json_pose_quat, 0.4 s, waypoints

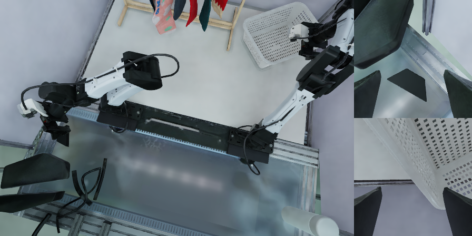R 438 -442 150, 16 16 -97, 97 15 18, 88. L -173 519 122, -74 58 -34, 63 77 -8, 88. Camera -206 -3 874, 26 5 -96, 25 -97 1
{"right": {"position": [0.438, -0.442, 0.150], "rotation": [0.008, 0.643, 0.757, 0.114], "gripper": 0.088}, "left": {"position": [-0.173, 0.519, 0.122], "rotation": [0.552, -0.296, -0.762, -0.164], "gripper": 0.088}}

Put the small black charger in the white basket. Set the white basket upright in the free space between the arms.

{"right": {"position": [0.436, -0.441, 0.150], "rotation": [0.001, 0.642, 0.758, 0.111]}, "left": {"position": [-0.187, 0.516, 0.143], "rotation": [0.597, -0.225, -0.751, -0.169]}}
